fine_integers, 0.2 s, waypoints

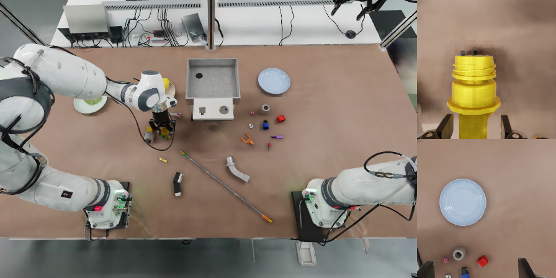R 586 -478 490, 6 2 -100, -25 -97 -4, 84. L 310 262 45, -41 2 -91, -6 -100 1, 50. Camera -54 20 937, 35 1 -94, -1 -100 -1
58559,-47836,48971,-30839,3945,-813,8417,30976,26212,4530,-30627,903,6609,5028

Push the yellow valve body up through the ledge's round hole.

58560,-47836,48974,-30839,3946,-814,8416,31337,26450,4427,-30551,1158,6568,5029
